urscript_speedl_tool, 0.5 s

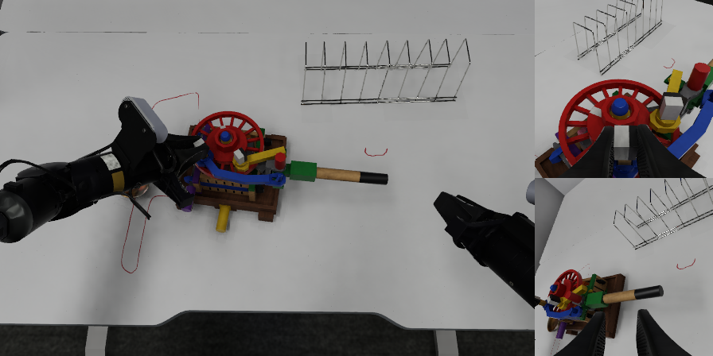R 232 602 237, -40 45 79, 77 63 3, 21. L -111 680 362, 72 47 52, 59 -1 -81, 15. Camera 853, -1 91 42, 100 1 0

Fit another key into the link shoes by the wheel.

speedl(in_tool([0.000, 0.000, 0.000, 0.00, 0.00, 0.00]), a=5) # right
rq_move(199) # right
speedl(in_tool([-0.014, -0.001, 0.009, -0.01, -0.01, 0.02]), a=5) # left
rq_move(255) # left
